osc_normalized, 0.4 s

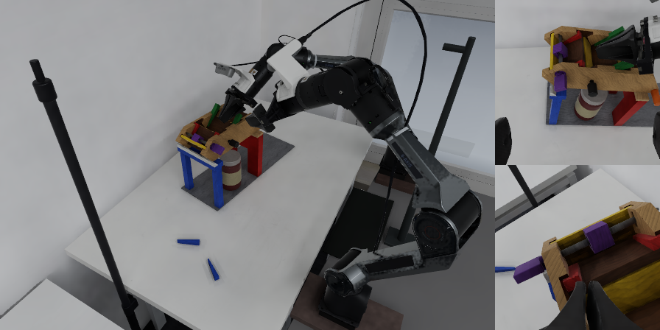R 437 93 271, 30 76 -58, 83 -51 -23, 0. L 259 204 404, 77 -26 -58, -17 -97 19, 88. Camera -27 787 775, 38 -68 -63, -87 -49 0

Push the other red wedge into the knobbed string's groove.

[0.016, 0.038, -0.037, 0.000, 0.000, 0.000, 1.00, 0.000, 0.000, 0.000, 0.000, 0.000, 0.000, -1.00]
